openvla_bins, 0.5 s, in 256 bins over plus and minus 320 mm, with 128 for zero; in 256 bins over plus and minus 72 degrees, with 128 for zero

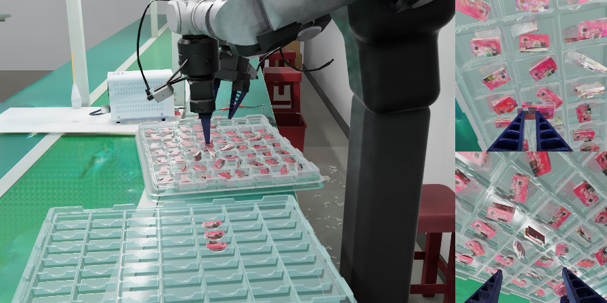R -16 -93 1394, -16 98 11, 79 19 -58, 58. L -48 -28 1285, 2 93 36, -5 -36 93, 13. Camera 464, 0 -95 -32

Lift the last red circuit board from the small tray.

128 128 128 128 128 128 144 128 117 147 134 81 98 0
